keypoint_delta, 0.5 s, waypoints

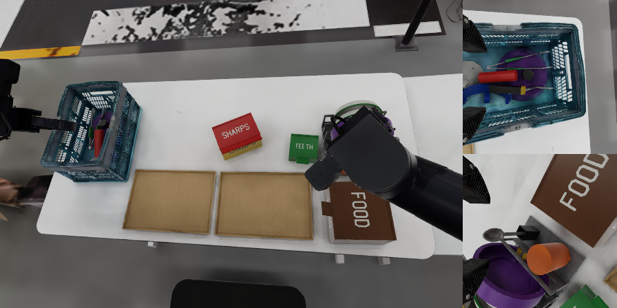R 246 662 290, 45 85 27, -53 1 85, 70. L -588 629 408, 6 93 37, 99 0 -16, 70. Camera 858, -15 90 41, 99 16 0

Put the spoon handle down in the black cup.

R498495500503499496498499503 L500500500496500501504500500
